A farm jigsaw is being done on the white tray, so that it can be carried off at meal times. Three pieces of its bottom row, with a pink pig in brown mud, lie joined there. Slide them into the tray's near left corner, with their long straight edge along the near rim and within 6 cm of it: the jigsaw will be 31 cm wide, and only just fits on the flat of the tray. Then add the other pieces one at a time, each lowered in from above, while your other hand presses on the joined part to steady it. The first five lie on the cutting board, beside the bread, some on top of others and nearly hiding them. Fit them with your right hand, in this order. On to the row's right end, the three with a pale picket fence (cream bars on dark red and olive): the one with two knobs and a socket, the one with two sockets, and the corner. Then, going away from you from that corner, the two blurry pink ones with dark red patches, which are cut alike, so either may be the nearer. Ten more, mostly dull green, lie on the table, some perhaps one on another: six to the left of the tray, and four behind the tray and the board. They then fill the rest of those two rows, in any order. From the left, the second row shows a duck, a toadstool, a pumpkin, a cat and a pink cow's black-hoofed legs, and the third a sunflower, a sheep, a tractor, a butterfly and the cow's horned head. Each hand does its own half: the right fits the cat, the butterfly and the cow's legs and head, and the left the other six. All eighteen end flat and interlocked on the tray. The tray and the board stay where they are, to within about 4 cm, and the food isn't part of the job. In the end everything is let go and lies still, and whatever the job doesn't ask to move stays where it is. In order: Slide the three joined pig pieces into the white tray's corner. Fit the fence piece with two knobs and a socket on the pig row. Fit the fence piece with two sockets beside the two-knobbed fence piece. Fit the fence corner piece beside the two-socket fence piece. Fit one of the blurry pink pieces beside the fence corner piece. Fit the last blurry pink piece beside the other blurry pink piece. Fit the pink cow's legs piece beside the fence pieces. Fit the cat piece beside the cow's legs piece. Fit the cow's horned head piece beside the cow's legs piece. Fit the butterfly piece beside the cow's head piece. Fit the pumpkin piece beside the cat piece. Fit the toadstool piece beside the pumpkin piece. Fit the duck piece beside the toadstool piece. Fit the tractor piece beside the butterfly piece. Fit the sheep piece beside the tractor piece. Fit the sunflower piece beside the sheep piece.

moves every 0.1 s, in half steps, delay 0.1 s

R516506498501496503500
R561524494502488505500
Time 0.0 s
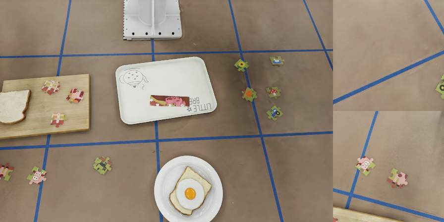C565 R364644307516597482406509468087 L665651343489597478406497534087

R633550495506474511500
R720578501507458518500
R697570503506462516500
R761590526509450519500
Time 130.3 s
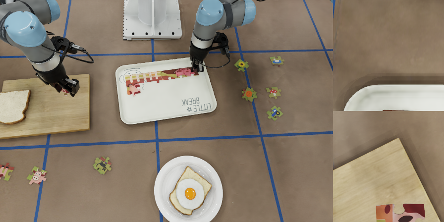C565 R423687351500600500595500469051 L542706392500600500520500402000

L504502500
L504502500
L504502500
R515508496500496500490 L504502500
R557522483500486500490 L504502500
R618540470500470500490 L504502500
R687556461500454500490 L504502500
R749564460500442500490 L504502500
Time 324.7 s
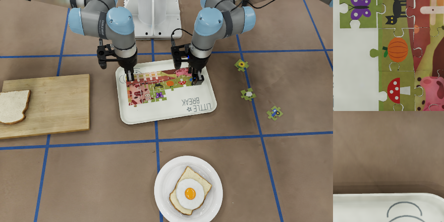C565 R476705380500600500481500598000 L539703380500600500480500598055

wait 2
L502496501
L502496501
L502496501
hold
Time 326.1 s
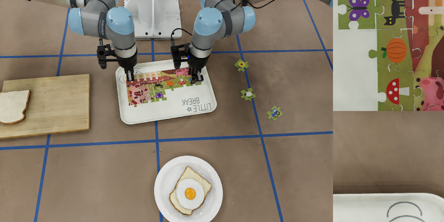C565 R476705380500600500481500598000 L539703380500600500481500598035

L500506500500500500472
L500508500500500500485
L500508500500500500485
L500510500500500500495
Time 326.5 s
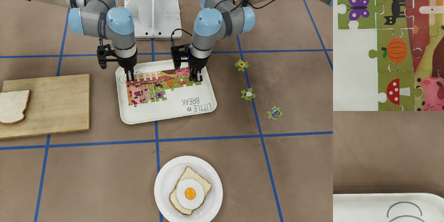C565 R476705380500600500481500598000 L539704380500600500481500598003

L499510502
L499508502
L499508502
L499506502
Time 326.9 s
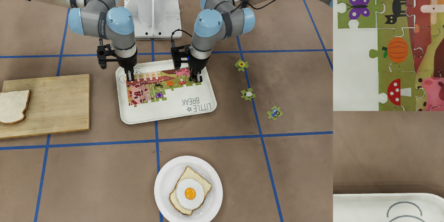C565 R476705380500600500481500598000 L539704379500600500481500598000

L499506502
L499506502
L497504501
hold
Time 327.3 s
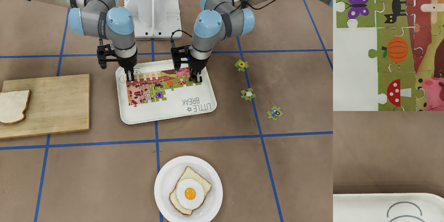C565 R476705380500600500481500598000 L539705380500600500481500598000

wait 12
L500500500
hold
hold
hold
hold
hold
hold
hold
L500502500
hold
hold
hold
hold
hold
hold
hold
L500492500
L500482500
L508466501500500500540
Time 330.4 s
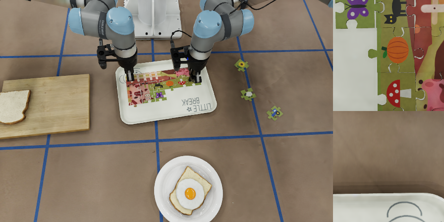C565 R476705380500600500481500598000 L539706379500600500481500598000

L515452505500500500540
L522442505500500500540
L529438504500500500540
L533436505500500500540
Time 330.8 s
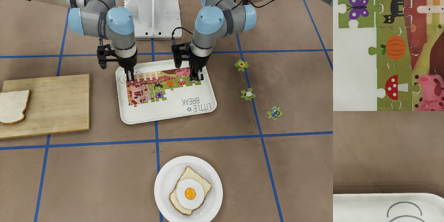C565 R476705380500600500481500598000 L540701380500600500481500598020

L534436506500500500528
L534436506500500500514
L534436506500500500515
L534434506500500500505
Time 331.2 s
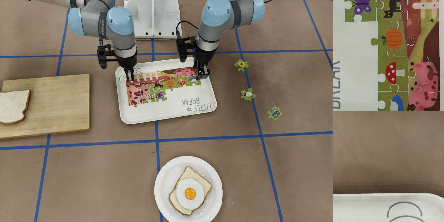C565 R476705380500600500481500598000 L544694381500600500481500598052

L534434506
L526448505
L518464503
L511478500
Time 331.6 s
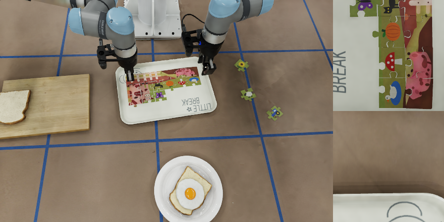C565 R476705380500600500481500598000 L547687382500600500481500598055

L506488501
L504492500
L503498499
hold
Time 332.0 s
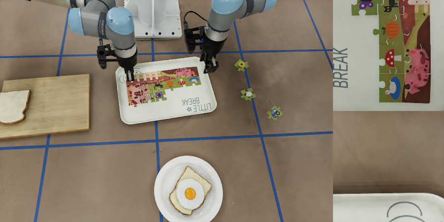C565 R476705380500600500481500598000 L549685382500600500481500598055

hold
L498504499
L498504499
L498504499
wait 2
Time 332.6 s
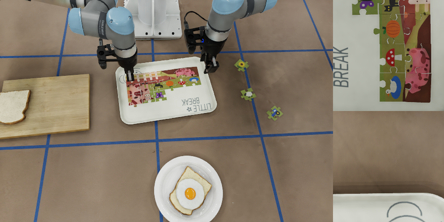C565 R476705380500600500481500598000 L549685382500600500481500598055

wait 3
L486522498
L459572493
L432620490
L428632490
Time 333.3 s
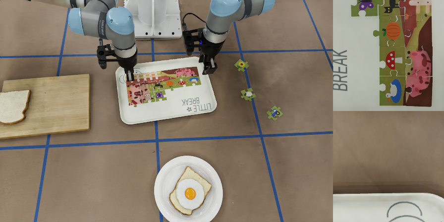C565 R476705380500600500481500598000 L547688382500600500481500598055

L441606494
L462572497
L478540499
L491520500
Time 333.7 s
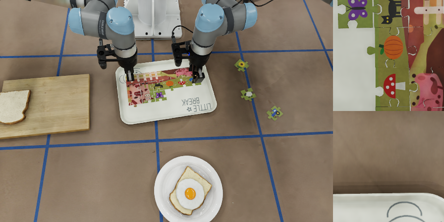C565 R476705380500600500481500598000 L539701381500600500481500598055

L496508500
hold
hold
hold
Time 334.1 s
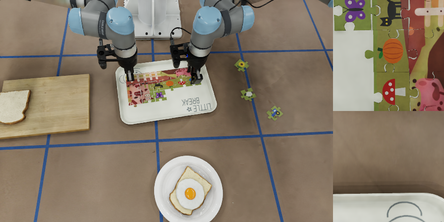C565 R476705380500600500481500598000 L539703381500600500481500598055

hold
L502500501500502500460
L502502501500502500460
L502502501500502500460
L500504500
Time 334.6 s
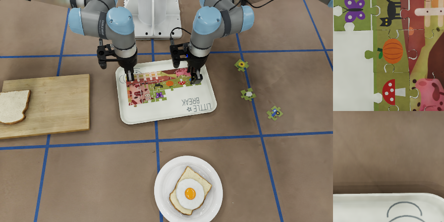C565 R476705380500600500481500598000 L538703381500600500481500598048

L502504501500500500460
L502506501500500500472
L502508501500500500485
L502508501500500500485
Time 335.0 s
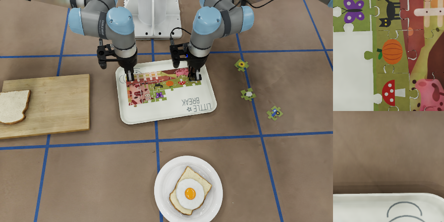C565 R476705380500600500481500598000 L538703381500600500482500598010

L503510499500500500495
L503510499
L503508499
L502508501
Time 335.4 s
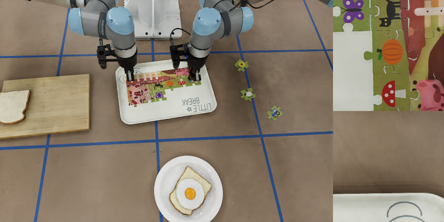C565 R476705380500600500481500598000 L538704381500600500482500598000

L502506501
L502506501
L502504501
hold
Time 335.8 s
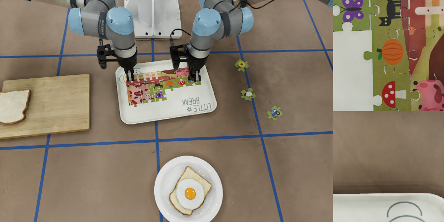C565 R476705380500600500481500598000 L538705381500600500482500598000

hold
hold
hold
hold
hold
L502502501
hold
hold
hold
hold
hold
hold
L500502500
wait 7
L500492500
L500482500
L508466501501500498540
L514454502500500500540
L522444501500500500540
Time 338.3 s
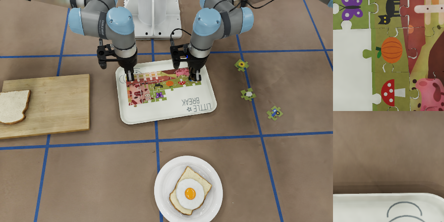C565 R476705380500600500481500598000 L539704381500600500482500598000

L528438501500500500540
L530436502500500500540
L532436501500500500528
L532436501500500500515
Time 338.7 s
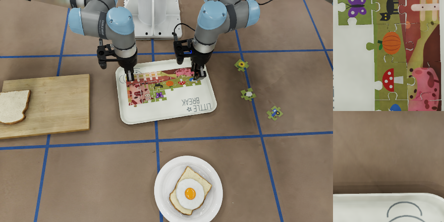C565 R476705380500600500481500598000 L542698381500600500482500598040

L532436501500500500515
L532434501500500500505
L532434503
L525448502
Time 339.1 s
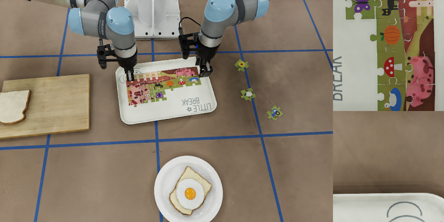C565 R476705380500600500481500598000 L546690382500600500482500598055

L517464501
L511478500
L505488498
L503492499
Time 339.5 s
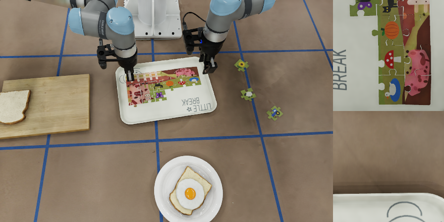C565 R476705380500600500481500598000 L548686382500600500482500598055

L501494498
L501496498
hold
hold
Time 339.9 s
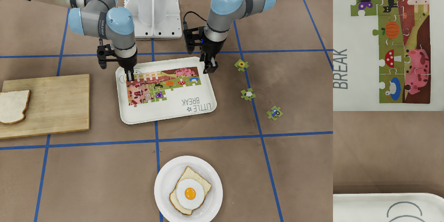C565 R476705380500600500481500598000 L548685382500600500482500598055

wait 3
L500500500500542500500
L500500500500586500500
L500500500500628500500
L500500500500656500500
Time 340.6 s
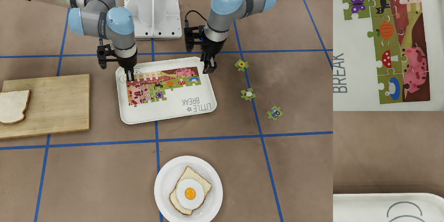C565 R476705380500600500481500598000 L548685382500600500496500600055

L500500500500670500500
L500500500500676500500
L500500500500680500500
L500500500500684500500
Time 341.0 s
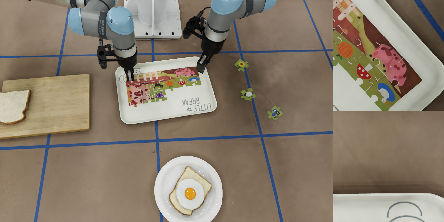C565 R476705380500600500481500598000 L548685382500600500559500581055

L500500500500686500500
L500500500500690500500
L500500500500650500500
L498500499500610500500
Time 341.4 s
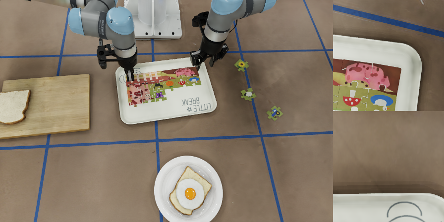C565 R476705380500600500481500598000 L549685382500600500597500524055

L498500499500570500500
L498500499500538500500
L498500499500518500500
L502502496500510500500
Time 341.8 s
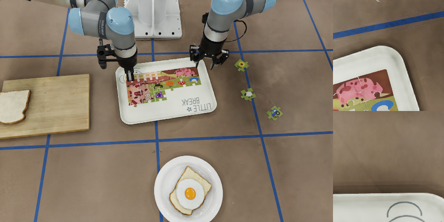C565 R476705380500600500481500598000 L549685382500600500599500487055

L513506486500510500500
L527514468500514500500
L547522446501522498500
L571530426501530498500
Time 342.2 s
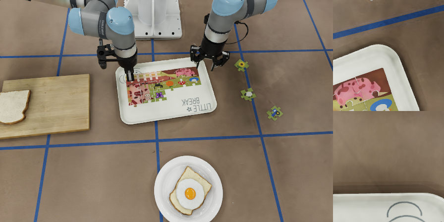C565 R476705380500600500481500598000 L550685380500600500598500482055

L594534408501538498500
L614538393501544498500
L634538382501550498500
L650538375501554498500
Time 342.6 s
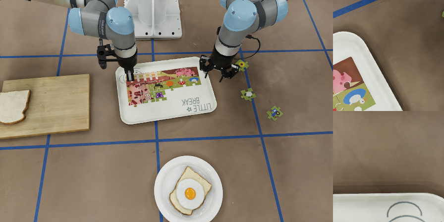C565 R476705380500600500481500598000 L560689370501600500594499467055

L664534373501556498500
L674530375500556500500
L680524382502556501500
L680520391502554501500
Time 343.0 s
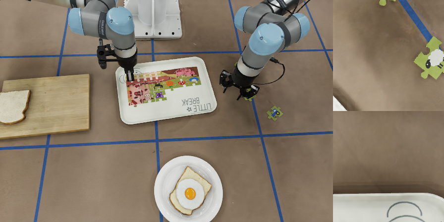C565 R476705380500600500481500598000 L578693355502600500584499446055

L675514404501552503500
L663510416501546503500
L646506430499540502500
L622504446499532502500
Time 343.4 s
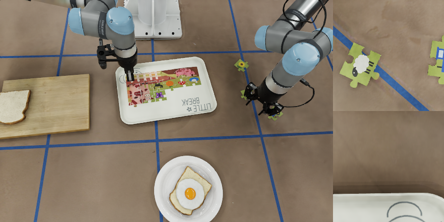C565 R476705380500600500481500598000 L599695343501600501570500429055

L590502463499524502500
L558502477499514502500
L534502486500508500500
L518502495
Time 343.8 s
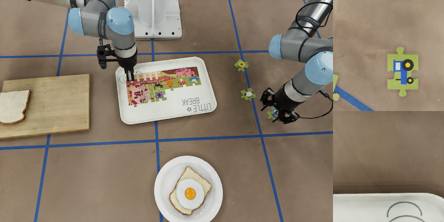C565 R476705380500600500481500598000 L611695337500600500561500421055

L510502498
L507502499
L504502500
hold
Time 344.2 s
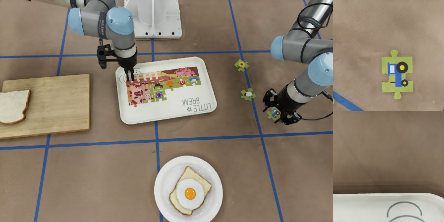C565 R476705380500600500481500598000 L612695337500600500560500420055

hold
hold
hold
hold
hold
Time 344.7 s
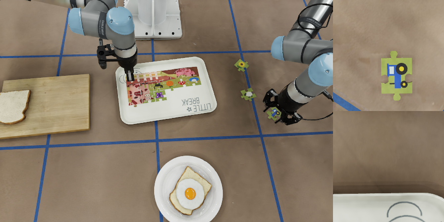C565 R476705380500600500481500598000 L613696337500600500561500421055

L515520511
L545560532
L560578543
L551570539
L535550530
L518530519
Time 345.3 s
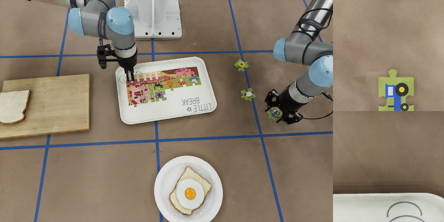C565 R476705380500600500481500598000 L618703340500600500561500421055

L509516510
L502508505
L501504503
hold
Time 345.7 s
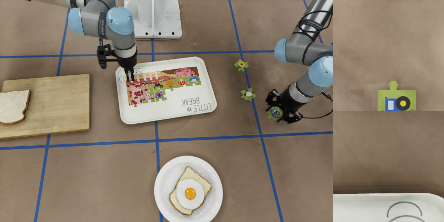C565 R476705380500600500481500598000 L620705342500600500561500421055

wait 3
L498502499
L498504499
L498506499
L498506499
L498506499
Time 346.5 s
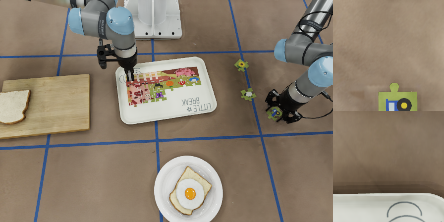C565 R476705380500600500481500598000 L620706342501600500561500420055

L498506499
L498506499
L496504498
hold
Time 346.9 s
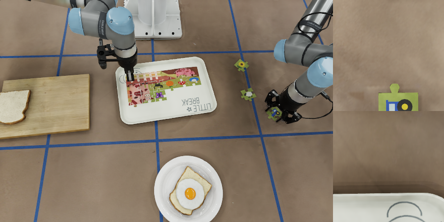C565 R476705380500600500481500598000 L620707343501600500560500420055

hold
hold
L498500499499500502495
L498500499499500502495
L498500499500500500495
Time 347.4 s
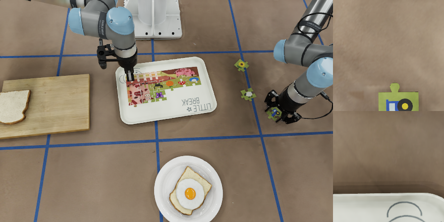C565 R476705380500600500481500598000 L620707342500600500560500420055

hold
L501500503502500501492
L501498503502498501494
L501498503502500501494
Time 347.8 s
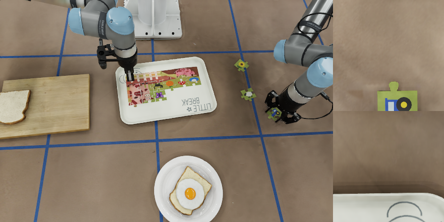C565 R476705380500600500481500598000 L620707342500600500560500420050

L501498503502500501494
L502494501500500500493
L502492501500500500494
L501492498500500500494
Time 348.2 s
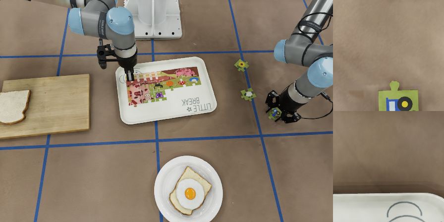C565 R476705380500600500481500598000 L620707342500600500560500420045

L501494498
L501494498
L501496498
L501496498
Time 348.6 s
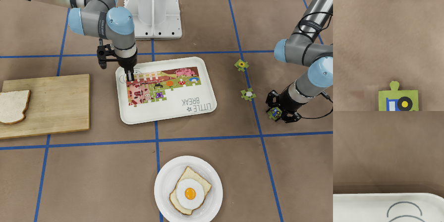C565 R476705380500600500481500598000 L620706342500600500560500420045

hold
hold
hold
hold
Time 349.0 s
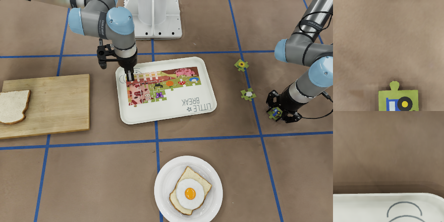C565 R476705380500600500481500598000 L620706342500600500560500420045

hold
L500492500
L500482500
L500460500500484500490
L500442500500466500490
L500426500500452500490
L500418500500442500490
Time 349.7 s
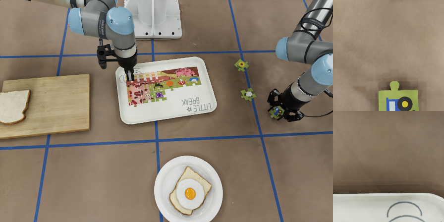C565 R476705380500600500481500598000 L620702342500600500565500424045

L502414501500436500490
L502412501500434500490
L501410503500434500490
L501410503500434500490
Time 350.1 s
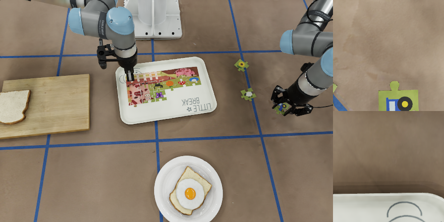C565 R476705380500600500481500598000 L620692342500600500582500442045

L499432502500412500490
L500454500500390500490
L500474500500370500490
L500488500500356500490
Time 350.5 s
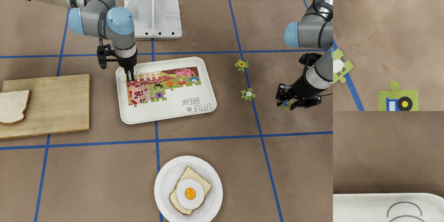C565 R476705380500600500481500598000 L620683342500600500597500474045

L500494500500350500490
L500498500500346500490
L500498500500346500490
L500500500500344500490
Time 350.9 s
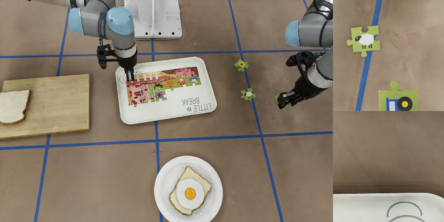C565 R476705380500600500481500598000 L620682342500600500594500534045

L500500500500382500490
L500500500500418500490
L498500499500454500490
L498500499500476500490
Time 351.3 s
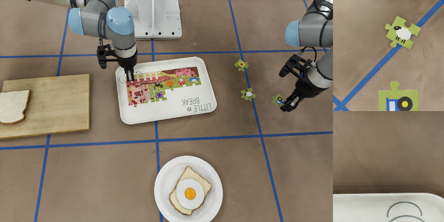C565 R476705380500600500481500598000 L620682342500600500564500577045

L498500499500490500490
hold
hold
hold
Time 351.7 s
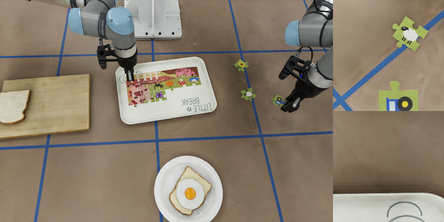C565 R476705380500600500481500598000 L620682342500600500558500581045

hold
hold
hold
L496502500500500500490
L480506500500496500490
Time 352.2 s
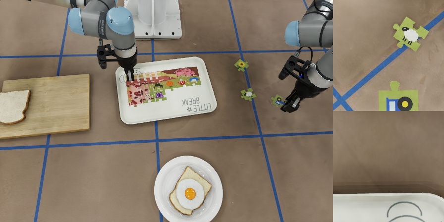C565 R476705380500600500481500598000 L620682342500600500558500581045

L456514501500488500490
L426524500501480498490
L394532502501472498490
L364540507502464496490
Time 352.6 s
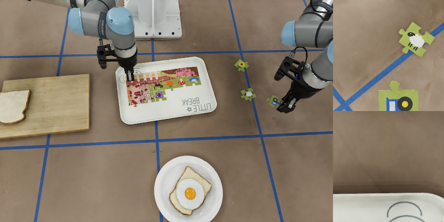C565 R476705380500600500481500598000 L615683342500600500555500583045

L338544512500458496490
L312548521500452496490
L292550532499448497490
L278550543498444499490
